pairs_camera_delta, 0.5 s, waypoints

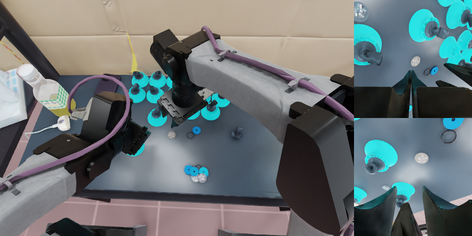R -17 2 551, -5 36 93, 62 75 -26, 36. L -87 39 542, 12 -19 97, 53 -82 -22, 0. Camera 578, -2 -45 -89

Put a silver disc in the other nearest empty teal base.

R: position x=+3 y=+25 z=+36 rotation rx=-3.8 ry=+3.0 rz=-0.5 grip=+1 | L: position x=+4 y=-1 z=-7 rotation rx=+0.7 ry=+2.3 rz=+1.4
